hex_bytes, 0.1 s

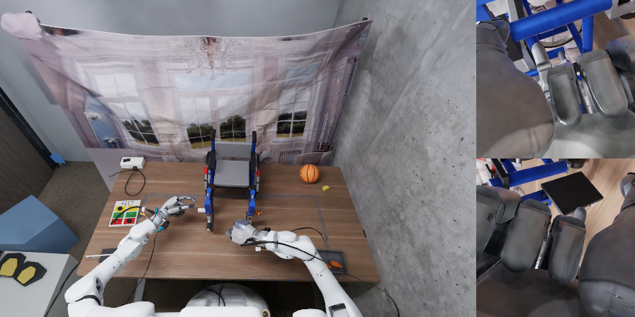R 32 1038 497, -4 76 65, 91 30 -29, 43, tips -59 -130 236, -54 -183 236, -25 -138 135, -4 -141 131, 14 -147 123. L -187 1046 646, 100 2 -5, 3 46 89, 31, tips -62 142 220, -61 183 221, -30 148 124, -9 149 120, 11 155 112. Camera 1244, 3 74 67, 100 -3 0

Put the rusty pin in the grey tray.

8A28CC7C77DE72B93270B7F88118027F87EB803800800800800800800800800800800800800800800800A5D800800800800800800800800800800800800800800800
